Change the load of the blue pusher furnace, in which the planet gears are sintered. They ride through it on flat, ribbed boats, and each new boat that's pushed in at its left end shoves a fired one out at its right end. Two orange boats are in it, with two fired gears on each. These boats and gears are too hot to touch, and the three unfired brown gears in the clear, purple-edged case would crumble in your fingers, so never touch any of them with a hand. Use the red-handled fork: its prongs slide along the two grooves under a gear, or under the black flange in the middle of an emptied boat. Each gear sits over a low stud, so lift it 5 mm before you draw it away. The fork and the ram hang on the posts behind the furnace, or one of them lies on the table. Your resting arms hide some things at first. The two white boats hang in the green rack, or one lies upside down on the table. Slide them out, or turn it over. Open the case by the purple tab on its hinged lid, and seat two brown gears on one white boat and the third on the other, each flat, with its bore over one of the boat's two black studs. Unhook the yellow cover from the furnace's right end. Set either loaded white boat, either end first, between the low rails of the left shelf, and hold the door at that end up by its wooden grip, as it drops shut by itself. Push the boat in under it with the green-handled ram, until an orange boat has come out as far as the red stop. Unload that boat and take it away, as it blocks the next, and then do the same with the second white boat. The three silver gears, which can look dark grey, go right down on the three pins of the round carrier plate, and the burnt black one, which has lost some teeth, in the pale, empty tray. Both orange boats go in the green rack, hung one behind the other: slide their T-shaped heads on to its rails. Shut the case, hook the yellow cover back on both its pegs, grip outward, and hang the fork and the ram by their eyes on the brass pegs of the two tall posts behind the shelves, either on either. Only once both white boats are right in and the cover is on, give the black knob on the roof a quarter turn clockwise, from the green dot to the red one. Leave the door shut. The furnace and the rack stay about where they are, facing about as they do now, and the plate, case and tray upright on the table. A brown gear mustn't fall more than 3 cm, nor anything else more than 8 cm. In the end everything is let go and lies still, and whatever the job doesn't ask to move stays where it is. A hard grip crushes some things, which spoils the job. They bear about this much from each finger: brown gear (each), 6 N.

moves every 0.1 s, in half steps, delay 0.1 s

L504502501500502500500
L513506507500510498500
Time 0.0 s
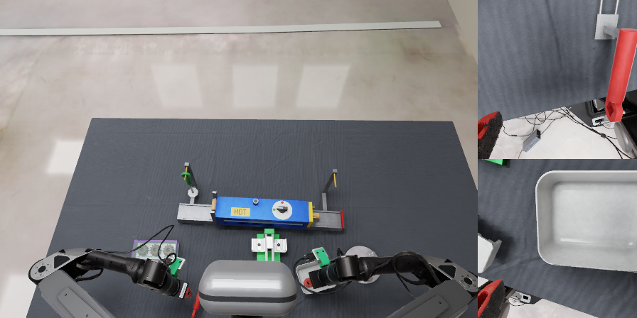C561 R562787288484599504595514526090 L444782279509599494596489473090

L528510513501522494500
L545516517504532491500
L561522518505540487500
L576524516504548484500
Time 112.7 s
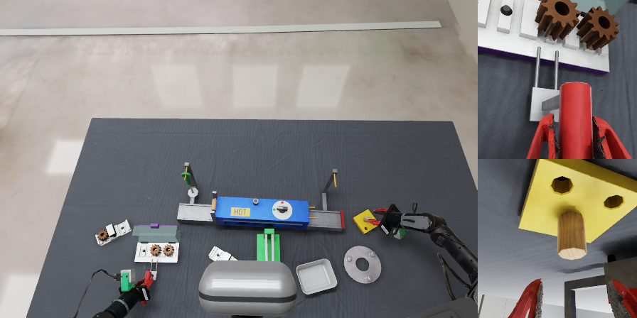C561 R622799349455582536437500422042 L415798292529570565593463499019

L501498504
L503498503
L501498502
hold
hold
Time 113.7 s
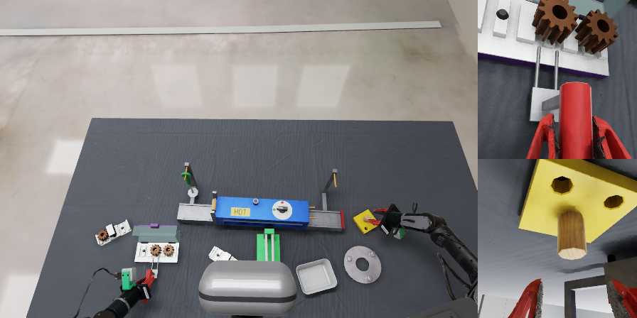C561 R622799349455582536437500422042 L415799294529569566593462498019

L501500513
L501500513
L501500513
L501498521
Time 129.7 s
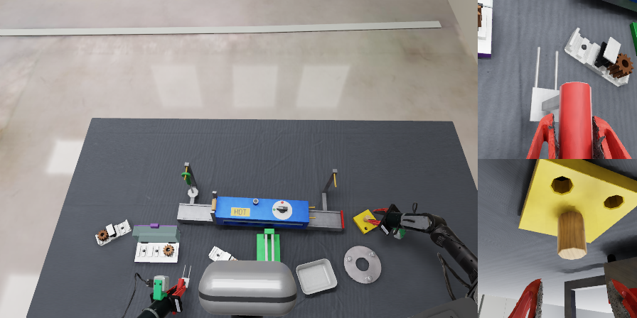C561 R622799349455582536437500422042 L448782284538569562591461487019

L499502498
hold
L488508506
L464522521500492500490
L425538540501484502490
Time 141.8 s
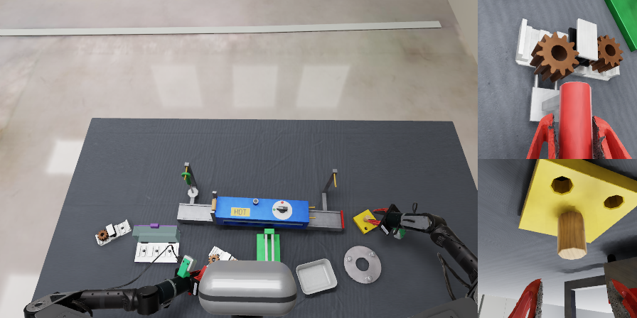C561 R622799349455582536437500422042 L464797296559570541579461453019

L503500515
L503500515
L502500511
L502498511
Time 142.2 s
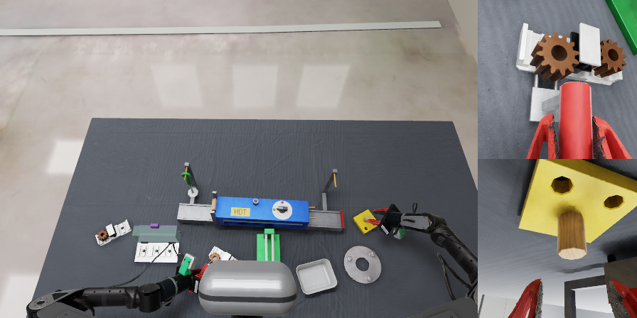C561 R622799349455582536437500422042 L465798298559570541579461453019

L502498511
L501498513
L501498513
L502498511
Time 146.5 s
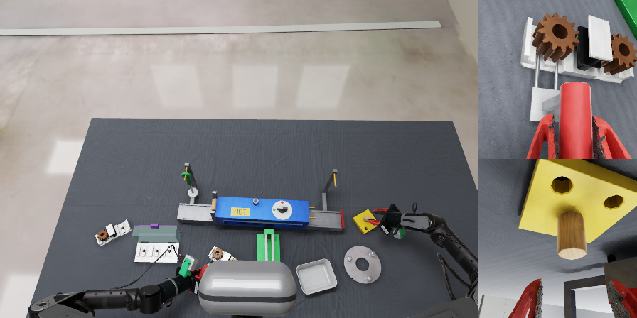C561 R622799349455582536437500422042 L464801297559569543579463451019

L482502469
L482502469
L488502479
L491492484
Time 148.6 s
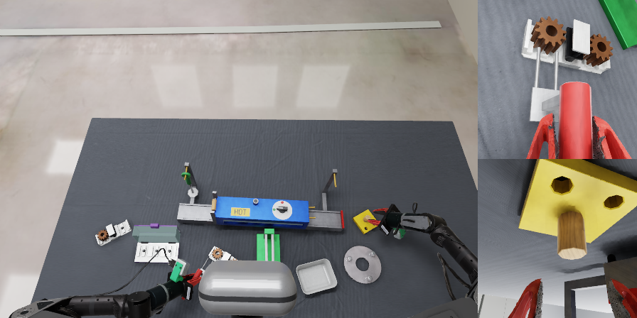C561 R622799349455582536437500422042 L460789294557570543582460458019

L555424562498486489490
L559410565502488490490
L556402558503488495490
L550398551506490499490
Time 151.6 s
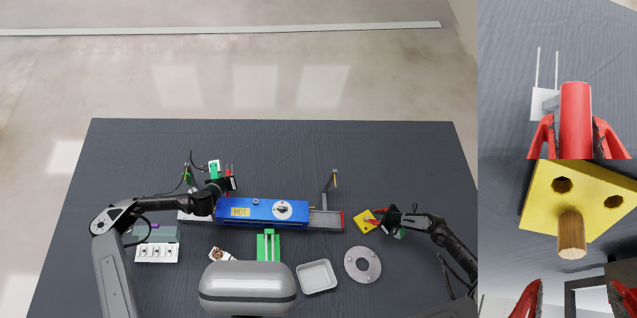C561 R622799349455582536437500422042 L487765379528568568593463499019

L502530597503488503490
L501528586503488503490
L497528573503490503490
L495524565503492503490
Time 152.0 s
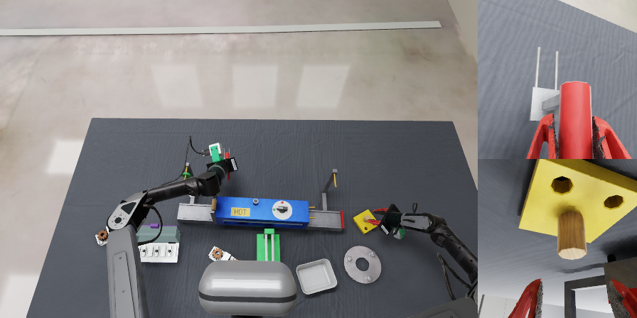C561 R622799349455582536437500422042 L485769398520566572593465506019

L494520552501494502490
L495518540501496502490
L498514528502496500490
L500512516
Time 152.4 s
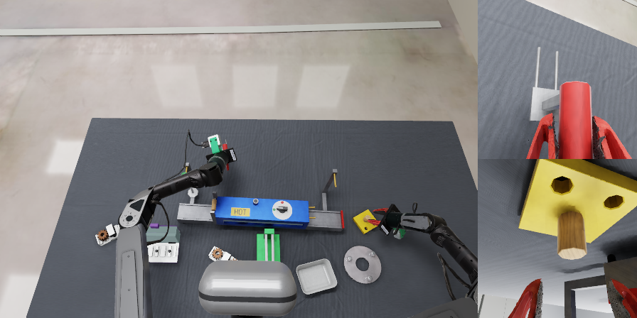C561 R622799349455582536437500422042 L483772408515565574594466510019

L503508505
L502506500
L500506500
L500506500
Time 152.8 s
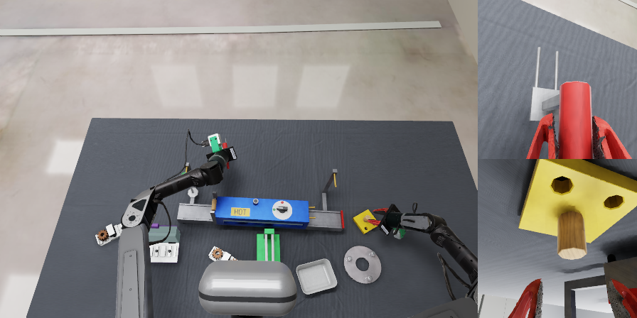C561 R622799349455582536437500422042 L483773410515565575593466511019

L500506500
L500506500
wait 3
L541552481494510499490
L621644438488528491490
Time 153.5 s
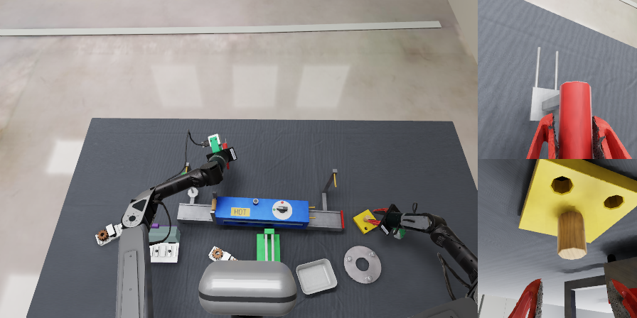C561 R622799349455582536437500422042 L483774410516565575594466510019

L650678409482532488490
L604628423483520492490
L541546466493506496490
L499494504
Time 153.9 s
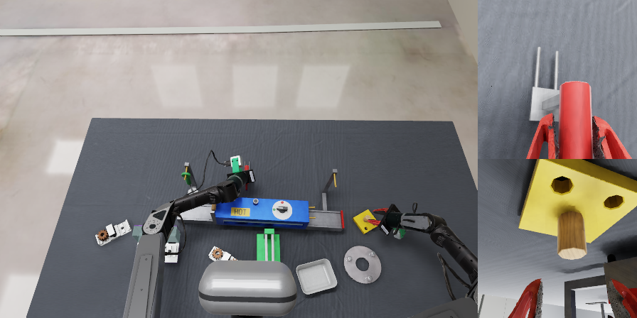C561 R622799349455582536437500422042 L504799397531569565592461498019

L490490510
L494492507
L497492505
L499494504
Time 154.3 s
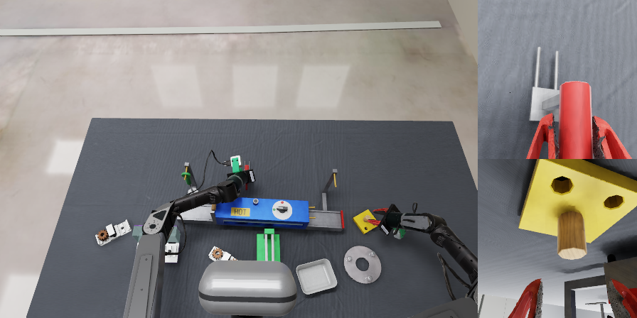C561 R622799349455582536437500422042 L504798398531569566592461498019

L498498501
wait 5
L500508500
L500518500
L502526499
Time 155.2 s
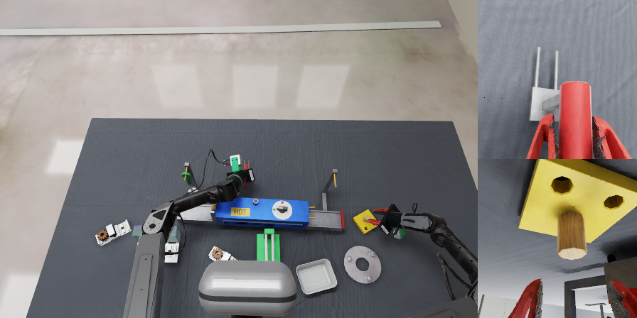C561 R622799349455582536437500422042 L503798399530569566592462498019

L503532495
L508528492
L508520492
L508514494
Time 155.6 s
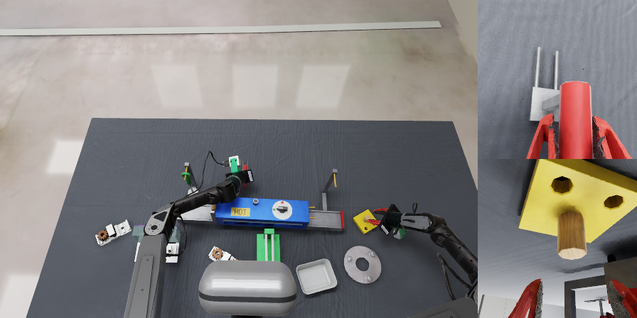C561 R622799349455582536437500422042 L502802399529569566592462499019

L507514496
L507512496500502500519
L506508493500502500519
L506508493498502500514
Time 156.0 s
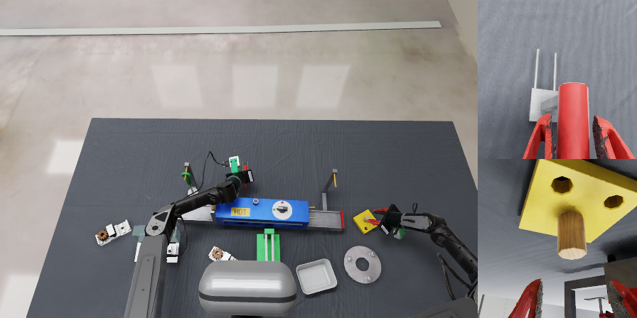C561 R622799349455582536437500422042 L502802400529568567592462499029

L504510493
L504508493
L506508493
L503508495
L500496492
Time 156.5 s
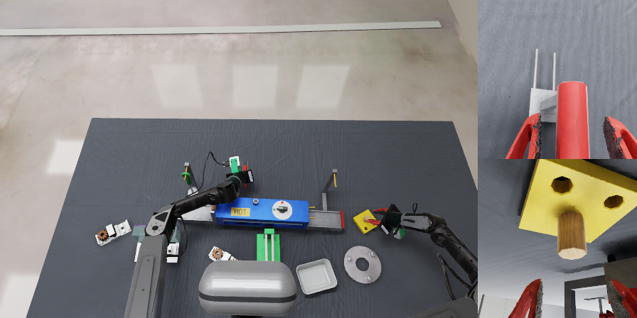C561 R622799349455582536437500422042 L503802399530568567592462498036

L496482491500498500500
L491478494
L486474497
L484468498
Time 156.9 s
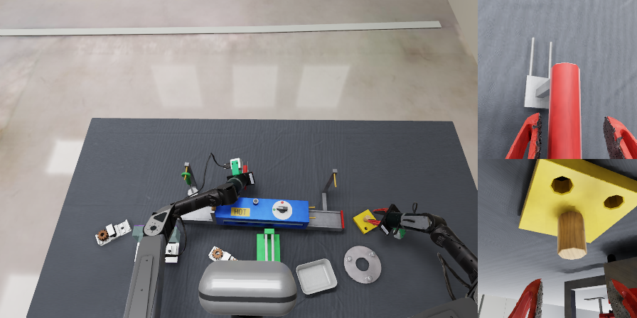C561 R622799349455582536437500422042 L503801396530569566592461498036

L487474501
L488474506
L491470502
L493464503
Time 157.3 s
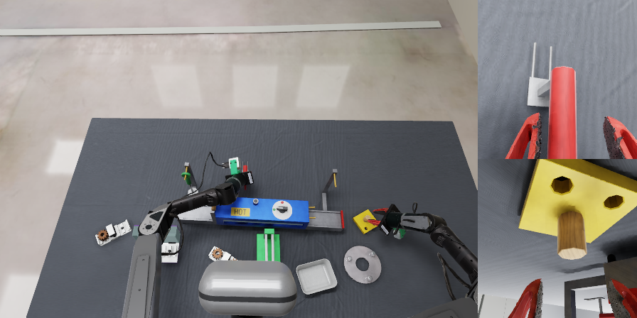C561 R622799349455582536437500422042 L502797395530569566592462498036

L493462504
L491474504
L493486504
L493494504
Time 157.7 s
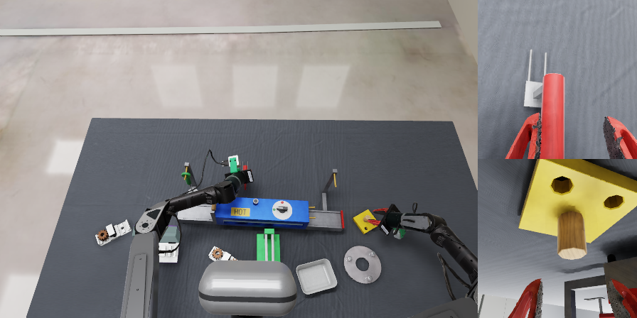C561 R622799349455582536437500422042 L502793395530569566592462498036

L495494505
L495494505
L495494505
L495496503
L497498503
hold
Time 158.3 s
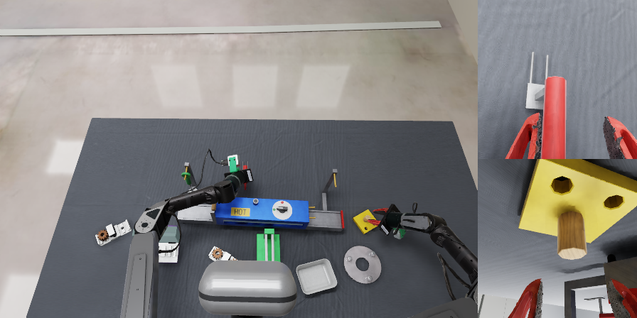C561 R622799349455582536437500422042 L501792396529569567592462498036

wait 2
L504492501503504497500
L509468506516512491500
L514438509530524484500
L515416497540534478500
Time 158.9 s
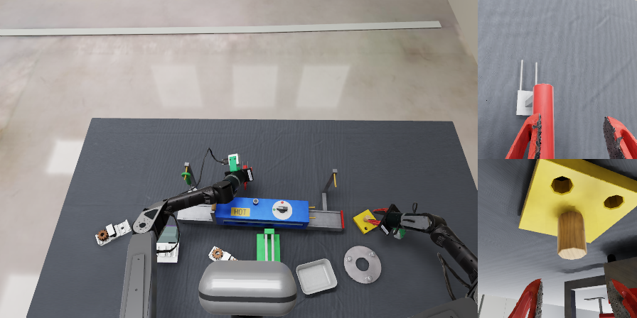C561 R622799349455582536437500422042 L504788396537562569590458489036

L511404478544540477500
L506406456541542481500
L504420439536540486500
L497440440529534490500
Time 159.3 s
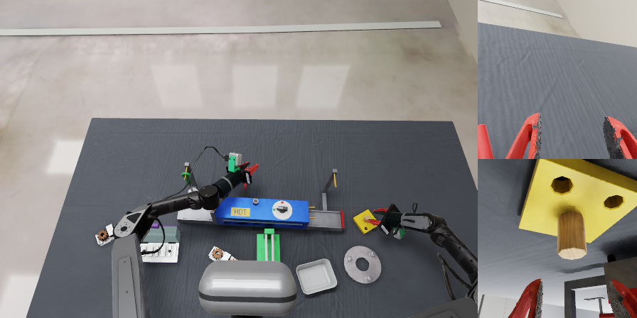C561 R622799349455582536437500422042 L510765388568529567572455447036

L493468457518522494500
L492492482504508499500
L495502495
L499502496
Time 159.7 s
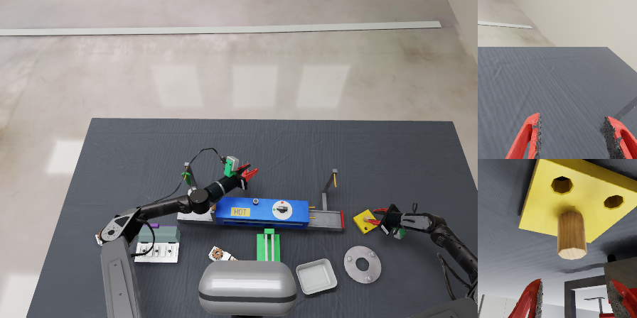C561 R622799349455582536437500422042 L509761383574523563566458438036

L501502496
L503504497
L500504498
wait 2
L503498497502504499500
L507492487507508497500
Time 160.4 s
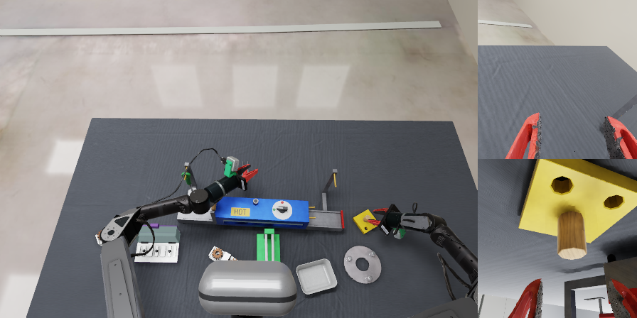C561 R622799349455582536437500422042 L509761383575523562565458437036

L512488476511514498500
L513486462513522497500
L517484444517530498500
L516488430520536501500
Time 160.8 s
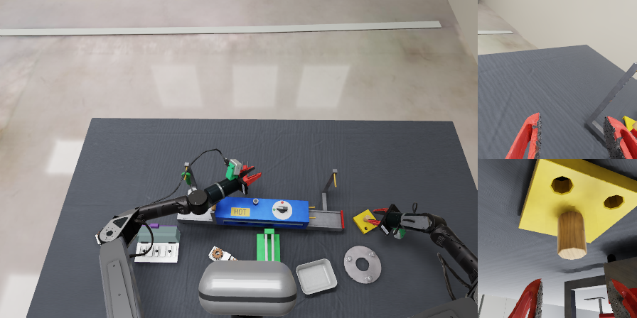C561 R622799349455582536437500422042 L513757377583516553555464425036

L514494415522542503500
L506504403523546505500
L496518392522550511500
L485536386521552517500
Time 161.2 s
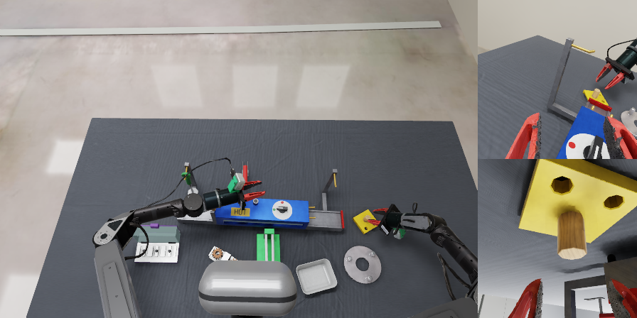C561 R622799349455582536437500422042 L516755358596512525527479406036

L471552385526552522500
L458566388522550528500
L442578396519548533500
L429586408519544535500
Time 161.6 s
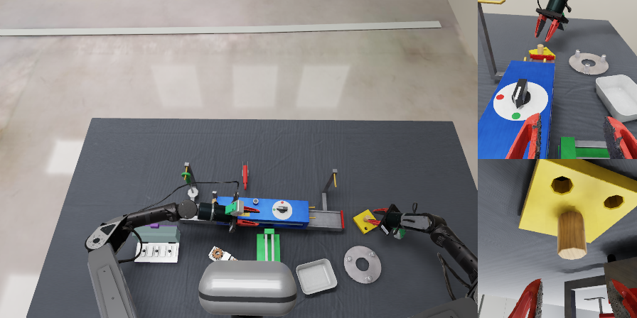C561 R622799349455582536437500422042 L509768331594532487486500401036

L420590422518540539500
L412590435517536541500
L411582451515530540500
L414572464512524538500
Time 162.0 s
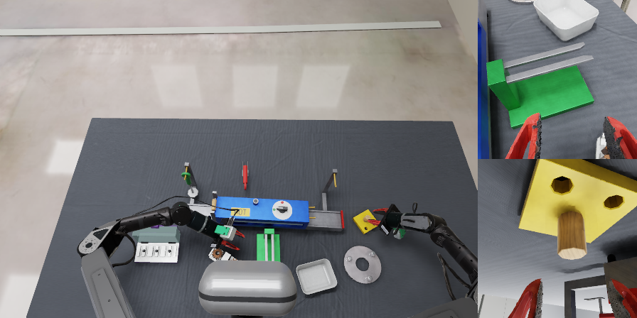C561 R622799349455582536437500422042 L492786317574560469459504409036

L422562474511518533500
L434548483510514527500
L449534488508510520500
L469520493503504513500
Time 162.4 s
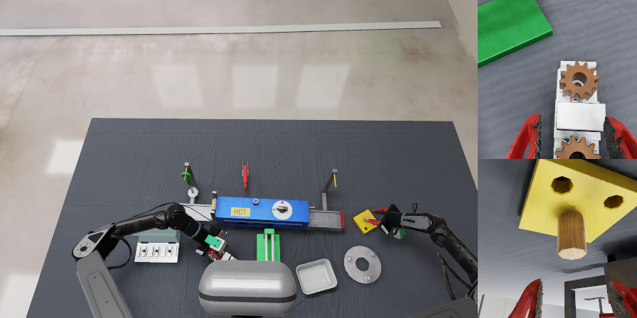C561 R622799349455582536437500422042 L480795314558574467449502414036

L487510495
L497504497
L499504498
L499504498
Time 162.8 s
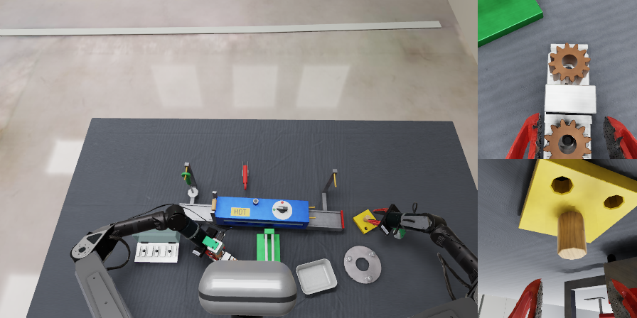C561 R622799349455582536437500422042 L477797313555577467448501415036

hold
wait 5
L506508499500500498527
L513516499500500498527
L515522495499500498514
